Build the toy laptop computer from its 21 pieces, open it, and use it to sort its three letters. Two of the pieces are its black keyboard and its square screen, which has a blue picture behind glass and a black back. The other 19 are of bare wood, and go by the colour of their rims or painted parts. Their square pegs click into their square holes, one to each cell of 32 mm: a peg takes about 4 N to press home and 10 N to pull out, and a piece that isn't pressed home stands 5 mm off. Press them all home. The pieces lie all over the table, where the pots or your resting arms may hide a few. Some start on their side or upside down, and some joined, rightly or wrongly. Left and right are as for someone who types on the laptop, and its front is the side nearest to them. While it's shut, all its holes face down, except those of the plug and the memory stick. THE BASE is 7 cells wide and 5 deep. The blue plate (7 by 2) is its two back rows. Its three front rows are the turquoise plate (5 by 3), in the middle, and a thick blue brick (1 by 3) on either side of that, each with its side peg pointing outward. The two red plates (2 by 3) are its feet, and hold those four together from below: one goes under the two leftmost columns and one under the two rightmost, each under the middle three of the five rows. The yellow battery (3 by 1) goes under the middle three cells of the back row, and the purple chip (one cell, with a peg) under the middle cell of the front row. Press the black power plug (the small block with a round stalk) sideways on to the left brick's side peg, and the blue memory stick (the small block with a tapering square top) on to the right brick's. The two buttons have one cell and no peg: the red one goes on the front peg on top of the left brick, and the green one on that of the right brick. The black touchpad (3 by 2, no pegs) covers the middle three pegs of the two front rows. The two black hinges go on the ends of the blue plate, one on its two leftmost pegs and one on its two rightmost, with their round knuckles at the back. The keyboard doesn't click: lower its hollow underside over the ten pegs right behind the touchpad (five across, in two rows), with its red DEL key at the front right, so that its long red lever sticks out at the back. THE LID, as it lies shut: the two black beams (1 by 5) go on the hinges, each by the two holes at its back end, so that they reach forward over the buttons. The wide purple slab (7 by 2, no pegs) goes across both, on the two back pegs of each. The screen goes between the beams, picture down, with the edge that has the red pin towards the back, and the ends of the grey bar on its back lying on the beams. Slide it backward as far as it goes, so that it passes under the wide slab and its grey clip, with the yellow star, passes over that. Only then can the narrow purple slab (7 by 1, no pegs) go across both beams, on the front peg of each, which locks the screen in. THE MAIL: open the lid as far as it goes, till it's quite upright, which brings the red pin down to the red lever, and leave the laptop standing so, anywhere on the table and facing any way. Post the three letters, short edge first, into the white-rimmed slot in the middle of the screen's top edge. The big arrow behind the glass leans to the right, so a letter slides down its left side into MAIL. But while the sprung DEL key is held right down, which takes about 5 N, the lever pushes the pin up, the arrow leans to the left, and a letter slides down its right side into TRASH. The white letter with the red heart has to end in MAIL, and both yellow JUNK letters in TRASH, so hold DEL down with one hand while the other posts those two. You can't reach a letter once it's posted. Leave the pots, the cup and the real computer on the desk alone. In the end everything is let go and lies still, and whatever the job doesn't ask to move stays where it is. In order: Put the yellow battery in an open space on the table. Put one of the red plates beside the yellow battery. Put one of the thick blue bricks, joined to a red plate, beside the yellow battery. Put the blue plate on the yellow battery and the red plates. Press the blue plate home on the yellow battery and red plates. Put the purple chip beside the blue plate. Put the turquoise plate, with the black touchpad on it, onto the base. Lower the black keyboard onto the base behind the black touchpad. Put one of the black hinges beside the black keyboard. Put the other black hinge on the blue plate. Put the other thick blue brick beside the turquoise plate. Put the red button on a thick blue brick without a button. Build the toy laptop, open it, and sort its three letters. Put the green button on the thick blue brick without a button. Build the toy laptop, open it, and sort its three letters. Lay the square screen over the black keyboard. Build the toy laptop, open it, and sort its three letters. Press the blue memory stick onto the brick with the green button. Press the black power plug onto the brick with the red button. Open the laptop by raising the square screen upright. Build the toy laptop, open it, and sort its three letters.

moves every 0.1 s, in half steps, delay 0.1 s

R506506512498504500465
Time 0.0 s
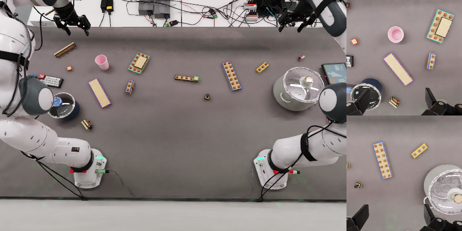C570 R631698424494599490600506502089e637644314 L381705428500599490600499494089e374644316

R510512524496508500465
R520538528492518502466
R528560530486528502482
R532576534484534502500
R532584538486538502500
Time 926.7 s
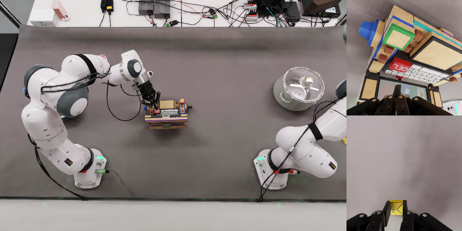C570 R761776400456589493515500401024e695696339 L471783360537570439585501553000e400653326

R468424480476498498490 L498532494
R462426486478498496490 L502534498
R456430490478496494490 L508534502
R442424492476494494490 L510538504
R452436492478496494490 L512534504
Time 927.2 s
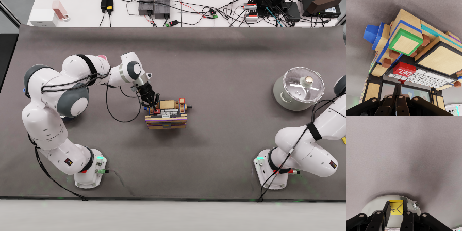C570 R751766401455588482520491402024e690692341 L469786359537570439584503554000e400654326

R448436496480496492490 L512534504
R444438500480496490490 L514532506
R434436502480494490490 L514532508
R450446498484496490490 L516528508498502494500
R446446500484494488490 L516528510498502494500
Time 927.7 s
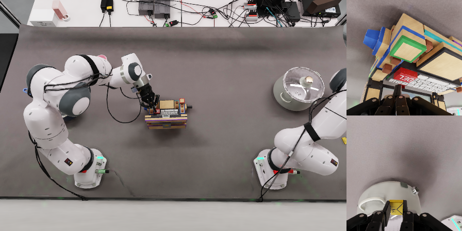C570 R739758405459587473526483405024e682685344 L469788358536570439584504554000e401655327

R444446500484494488490 L518528510498502494500
R434444504484492486490 L520530512500502494500
R452452500486496486490 L520528512500502494500
R448454502486494484490 L520528512498502492500
R446454504488494482490 L520526512498502492500
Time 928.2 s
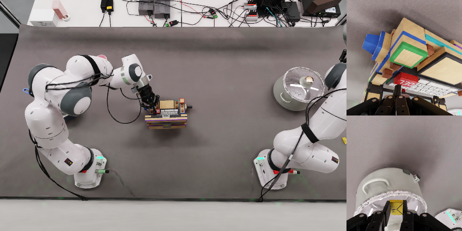C570 R727752408464587465532476408024e673679346 L469790358535571439585503553000e402655328

R438454508488492482490 L520528514498500492500
R456460506490494482490 L522526516498500494500
R452462508490494480490 L522526514498500494500
R448464510492492480490 L522528514496500494500
R440462512492492478490 L520532514496500494500
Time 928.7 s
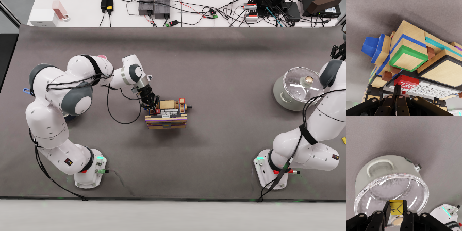C570 R713748411472586458538470412024e664673347 L468791359535571439585503553000e402656329

R458466508494494480490 L520532514496500494500
R452466508494494480490 L520534514496500494500
R452468508496494480490 L520534512498500492500
R452468508496494478490 L520534512498500492500
R456470508496494478490 L522534512498500492500
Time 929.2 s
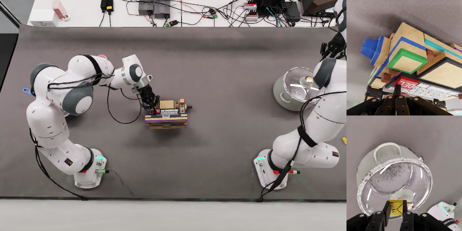C570 R700746414480586453542464417024e656669346 L468792359535571439585503553000e402656329

R464472512498494478490 L522534512498500492500
R476474514500496478490 L522534512498500494500
R488476516500498480490 L522534512498500494500
R496478516502500480490 L522534512498500494500
R502478516502500482490 L522534512498500494500
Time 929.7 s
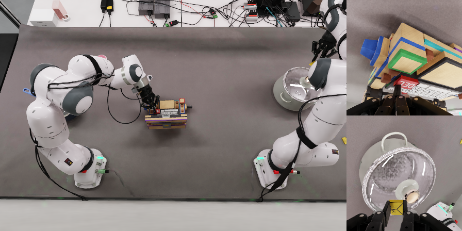C570 R692745416488586451544460420024e650666346 L468792359536571439585503553000e403657329

R502478514502500482490 L522534512498500494500
R502476514502500482490 L522534512498500494500
R500476514502500482490 L518534510498500494500
R502476514502502484490 L512530506
R508476510502502484490 L504528500
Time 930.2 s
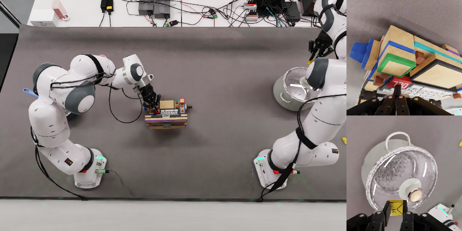C570 R689745418492586450544458421024e648666346 L471793361538570439585500553000e403658331

R514476508502502486490 L498526494
R518476506502504488490 L496526492
R518476506504504488490 L496526492
R518476506504504488490 L496526492
R516476506504504488490 L496526492
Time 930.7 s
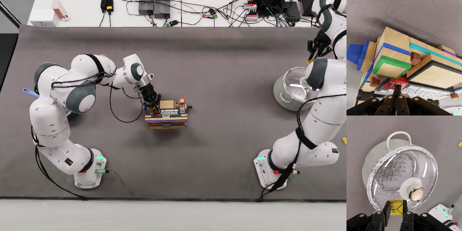C570 R689745419493587450544458421024e648666346 L472793362538570439585499553000e404658331

R516476506502504488490 L496526492
R516476506502504488490 L496526492
R516476506502504488490 L496526492
R516476506502504488490 L496526492
R516476506502504488490 L496526492
R516476506502504488490 L496526492
R512478506502504490490 L496526492
R510484506504502494490 L496526492
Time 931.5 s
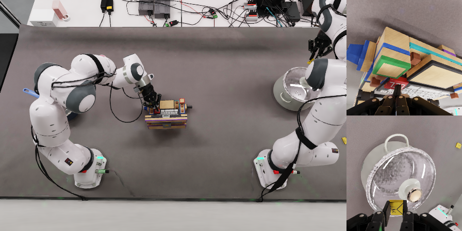C570 R690743419497587450542456420024e647665346 L472793362538570439585499553000e404658331

R508490506 L496526492
R508498504 L496526492
R506502502 L496526492
R506502502 L496526492
R506502502 L496526492
R506502502 L496526492
R506502502 L496526492
R506502502 L496526492
R506502502 L496526492
R506502502 L496526492
